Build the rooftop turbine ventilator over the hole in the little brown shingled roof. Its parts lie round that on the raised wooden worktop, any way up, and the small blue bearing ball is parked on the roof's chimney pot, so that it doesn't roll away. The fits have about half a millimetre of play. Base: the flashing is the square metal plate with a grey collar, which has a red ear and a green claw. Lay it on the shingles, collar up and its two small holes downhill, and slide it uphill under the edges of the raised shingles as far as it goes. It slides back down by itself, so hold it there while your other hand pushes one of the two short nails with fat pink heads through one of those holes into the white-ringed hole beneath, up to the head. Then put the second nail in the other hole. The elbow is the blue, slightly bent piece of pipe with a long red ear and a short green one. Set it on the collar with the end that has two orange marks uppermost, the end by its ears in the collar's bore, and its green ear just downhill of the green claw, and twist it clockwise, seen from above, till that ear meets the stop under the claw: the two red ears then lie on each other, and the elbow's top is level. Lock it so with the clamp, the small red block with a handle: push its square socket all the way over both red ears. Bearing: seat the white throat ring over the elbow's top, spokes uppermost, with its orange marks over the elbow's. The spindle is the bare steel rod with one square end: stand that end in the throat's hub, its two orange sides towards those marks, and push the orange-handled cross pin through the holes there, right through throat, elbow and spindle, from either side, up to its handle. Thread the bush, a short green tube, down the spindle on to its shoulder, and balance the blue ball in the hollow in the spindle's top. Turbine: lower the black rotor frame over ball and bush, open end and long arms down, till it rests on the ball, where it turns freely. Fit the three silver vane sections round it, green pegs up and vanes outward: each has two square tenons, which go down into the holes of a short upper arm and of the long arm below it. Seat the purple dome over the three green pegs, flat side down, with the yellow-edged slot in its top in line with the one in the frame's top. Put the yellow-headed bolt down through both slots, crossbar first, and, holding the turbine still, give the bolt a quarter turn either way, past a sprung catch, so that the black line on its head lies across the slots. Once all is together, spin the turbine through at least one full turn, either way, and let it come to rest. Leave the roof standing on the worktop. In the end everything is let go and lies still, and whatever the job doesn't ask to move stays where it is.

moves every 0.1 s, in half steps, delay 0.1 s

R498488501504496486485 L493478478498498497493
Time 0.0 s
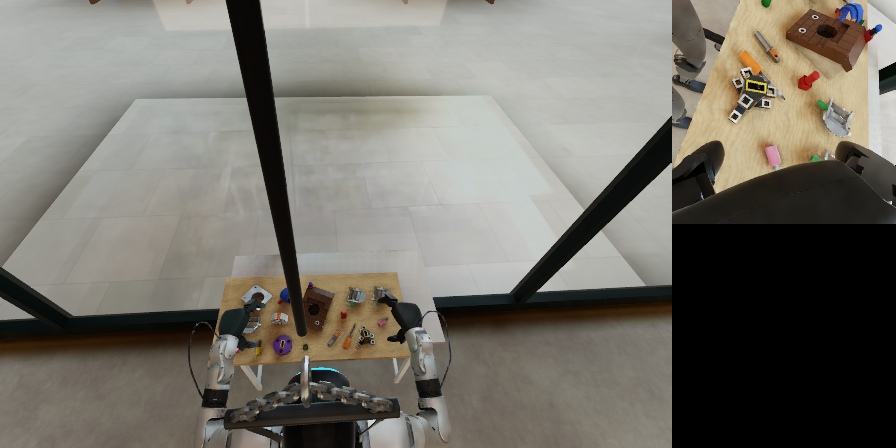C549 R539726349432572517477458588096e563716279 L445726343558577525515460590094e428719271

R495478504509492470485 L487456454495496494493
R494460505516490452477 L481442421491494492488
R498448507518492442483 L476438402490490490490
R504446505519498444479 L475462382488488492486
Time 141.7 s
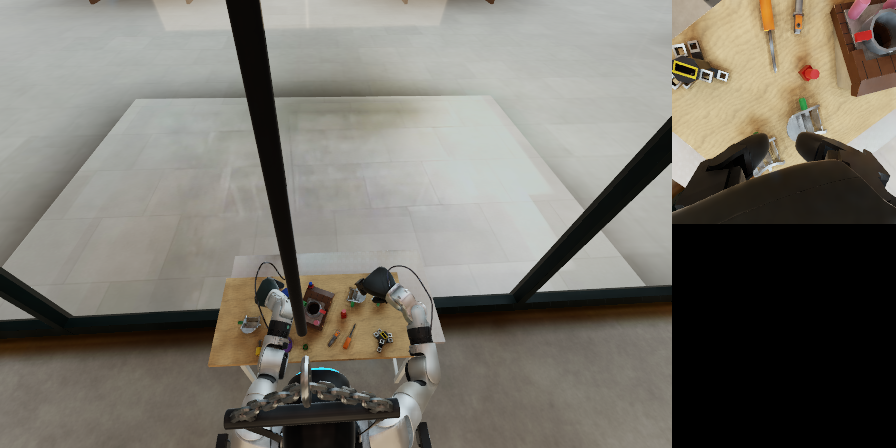C549 R529717364478598503417480552024e558700305 L462733375552575541432508573048e461706311

L502506499
L502502499499500498460
L500502497500500500460
L500502497500500500460
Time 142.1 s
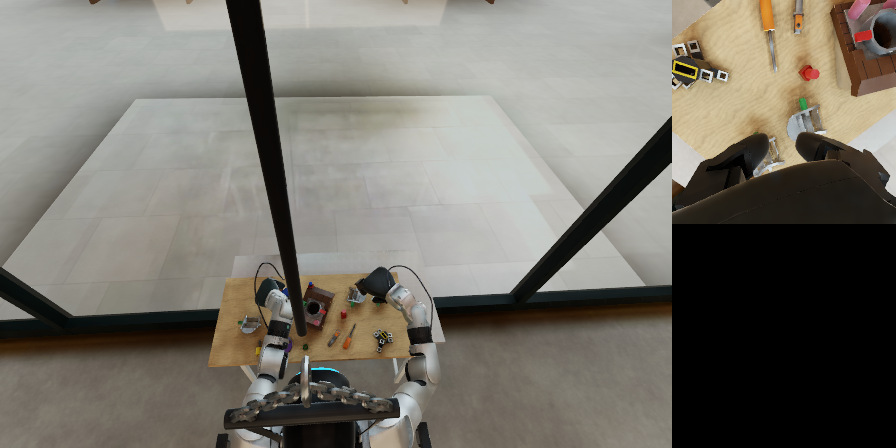C549 R529717364478598503417480552024e558700305 L462734375553574541432508573037e461706311

L499502498500500500466
L500502500497500500466
L500502500497500500466
hold
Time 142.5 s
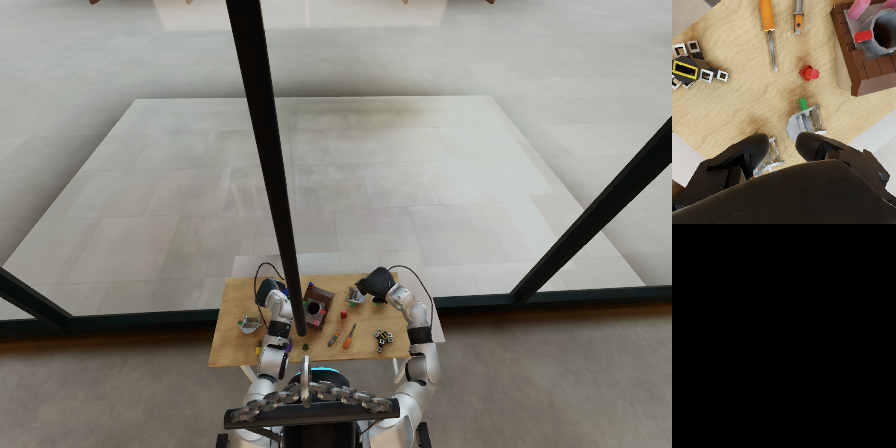C549 R529717364478598503417480552024e558700305 L462733375553574541432509573037e461706311

hold
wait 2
R500462497504498502508 L499488498
R499426493507496505508 L499474498
R495388465520486515511 L492438509522506493490
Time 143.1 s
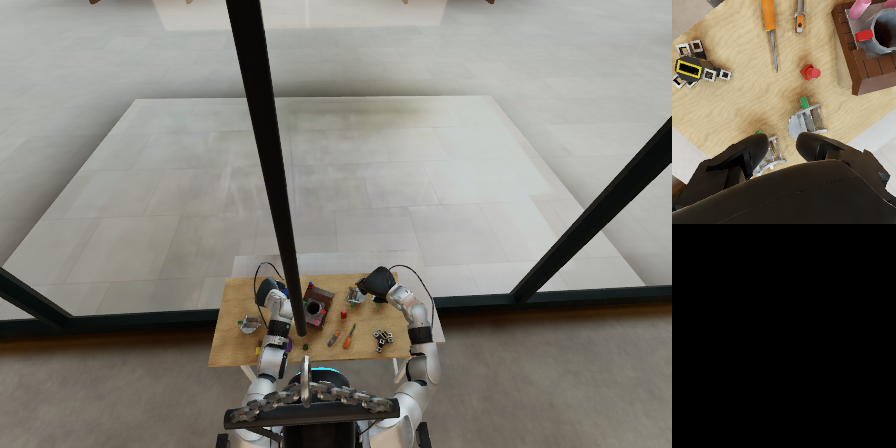C549 R530713363479598504417480552026e559699304 L462733374554574539432512573037e460707310

R490376439529478520510 L483404524548512487490
R474392409538468529512 L495388522567522485490
R454420391540462535510 L519390511569532484490
R440450395537466550512 L551400490567540485490
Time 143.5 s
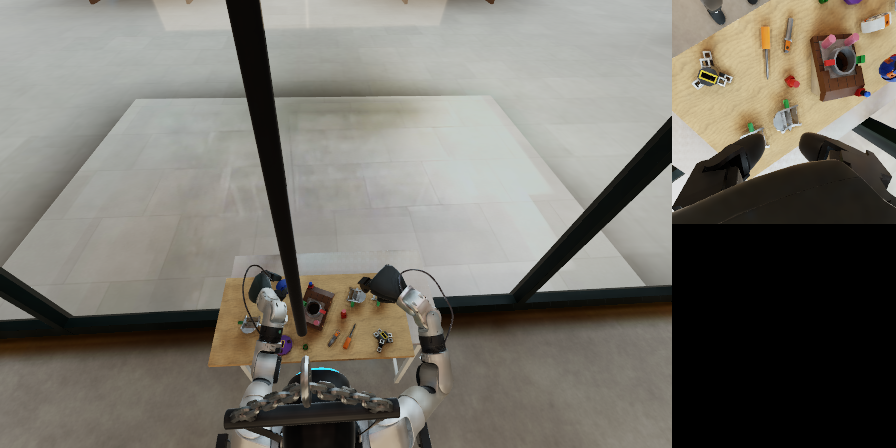C549 R527697350464592516415461534032e564701298 L461720376565556551440495580037e457711307

R432466408532474559510 L571408477564544485490
R444478442523490568512 L599422457560546476490
R458484467519502569511 L615430445556546468490
R481492492512506544513e473546473 L577452459538530477490e523528471
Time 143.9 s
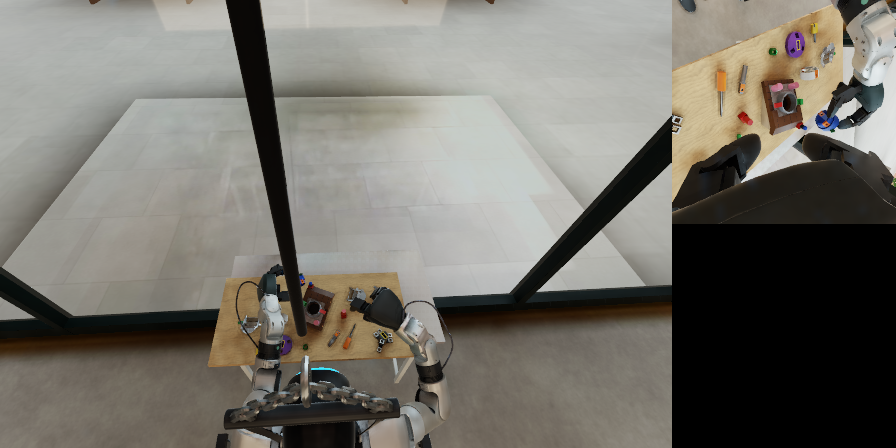C549 R517693338430567523436426519039e563712289 L476710370584529546460475588037e458718301

R492496499506504518511e490516487 L535464483524514491490e500508490
R496502508504510525509 L548468470518514478490
R495508507500510523507e478526485 L546478471513512477490e516514482
R498508504500506516506e484518490 L534478478510510484490e508510488
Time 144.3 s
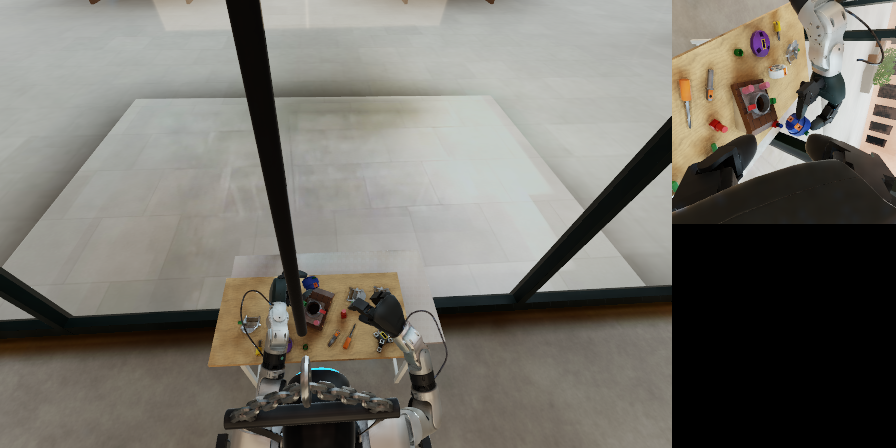C549 R515692339421553530451415519044e559717286 L485706365591513540465471589037e460722298

R498504501501502502506e498502497 L505484496509500498490e486500501
R497506500498500501505e498502497 L506490498e486498501
R497506500497500500505e498502497 L503490498e486498501
R494510505500508523505 L545482470510512477490
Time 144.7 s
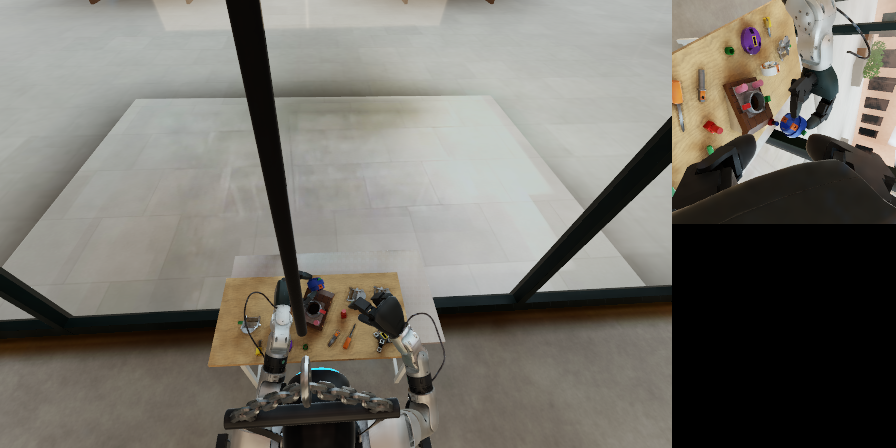C549 R516692339420552531451415519045e557719284 L485705365591512541465468588037e460723296

R495508504500508523509e475524484 L543484471511512478490e515512483
R497506502501506514509e484514490 L528488480509508485490e501508489
R497500500503500500508e500500500 L503490498506502498490e481498502
R497502500500500500506e500500500 L503496498e482498504
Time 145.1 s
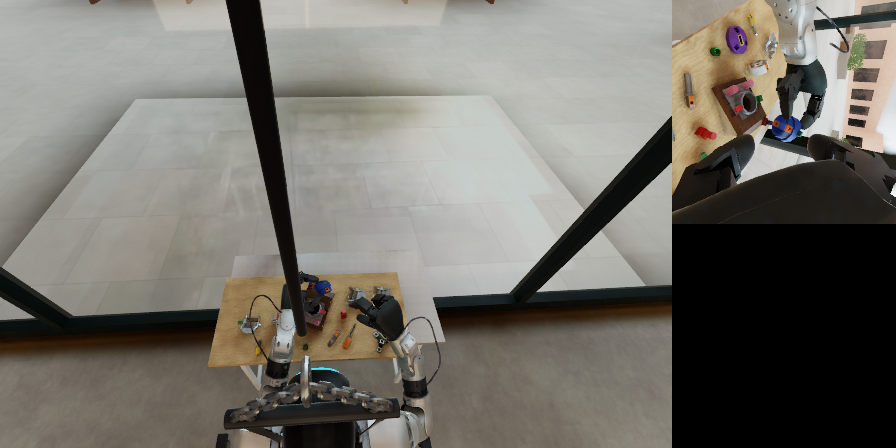C549 R515692340417544535461410521048e554722283 L490703361593502536466468589037e461724294

R497502500500498500506e500500500 L502496499e482498504
R500508510503512520505 L529486479503504475490
R500508510503512520505e474520487 L529486479503504475490e514510486
R501508507500510513505e483512491 L517490486502502483490e503506490
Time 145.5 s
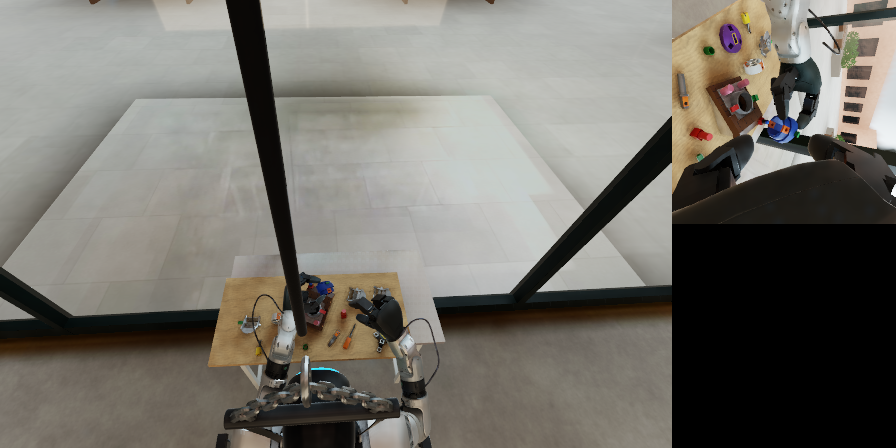C549 R515693341415536539470407521049e553723282 L494702359594492534466471589037e460724294

R500502503500502500505e500500500 Le481498502
R498502501498500501505e500500500 Le480498503
R499500498500500500505e500500500 Le481496505
R502506509502512522505 L528490478500506474490
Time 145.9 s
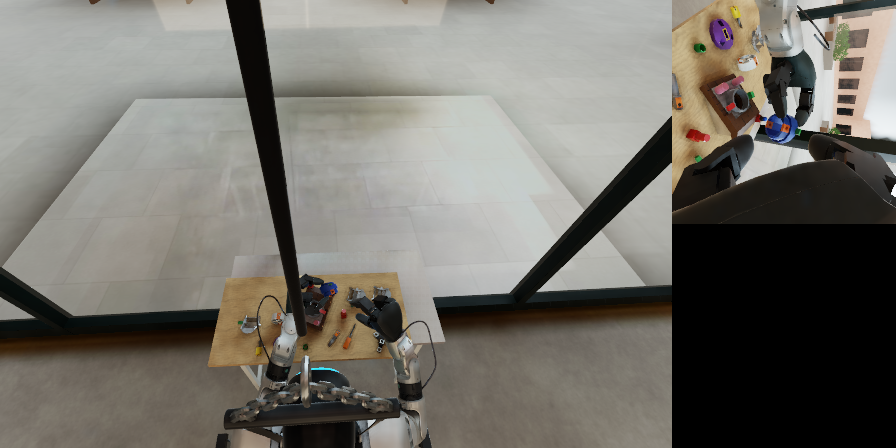C549 R515693341415535540471407521049e551725281 L494702359594492534465471589037e460725293

R502506509502512522507e473516488 L528492478500504474490e513510484
R501506507502508512507e481510492 L517494486499502483490e501506492
R500504503500502500507e500500500 Le481498505
R498502501500500500506e500500500 Le481498505
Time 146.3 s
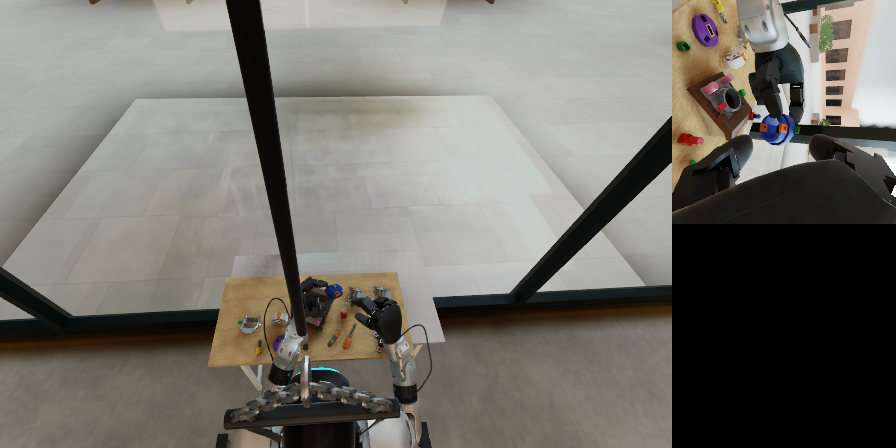C549 R516694342415527545480404521051e548726279 L497700356593482533463474589037e461726291

R503510510503516520505 L516498488496502482490
R503510510502516519505e469514486 L514500489496500482490e505504491
R501510507500510513505e480510491 L509500493496500488490e498502497
R500504503500502500505e499500498 Le481498505
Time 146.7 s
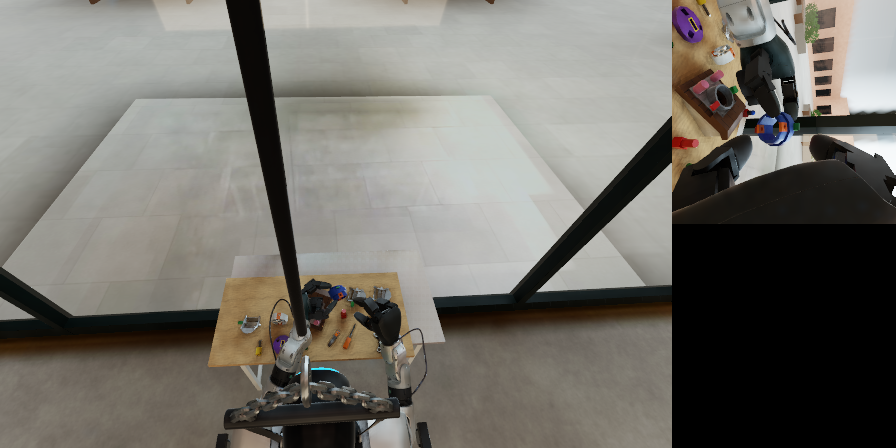C549 R516695344416520551490403521051e544728278 L500700355591475533462478590037e461726291

R498504501500500500505e499500498 Le479496506
R502512509502516519505 L514496489495500481490
R502510509502516519505e469510489 L514498489495500481490e507504492
R499510506500510513505e479506493 L509500493497500487490e498502497
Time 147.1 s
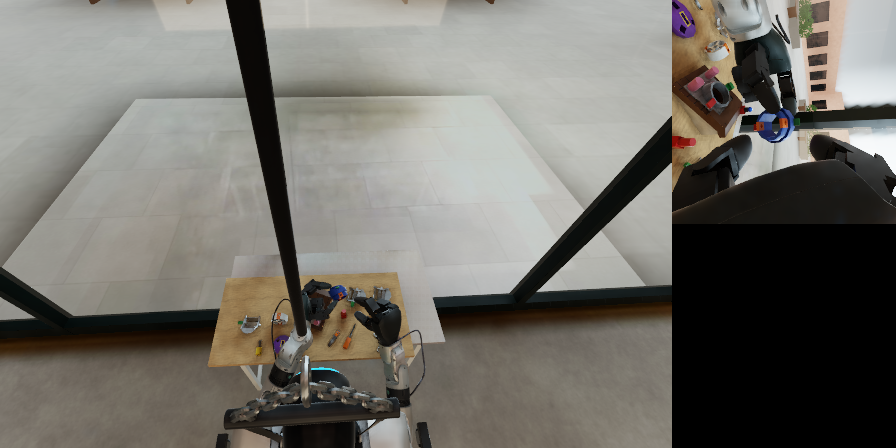C549 R517696345418512556500402521052e542729277 L502699353589469533461483591037e460726291

R498514507504518518505 L508500497497498490490
R497514505502516516500e467508488 L510500497495500491490e500498503
R497510505500510510500e477504493 L504502499495500494490e494498505
R496512508505520516500 L509504498493500491490
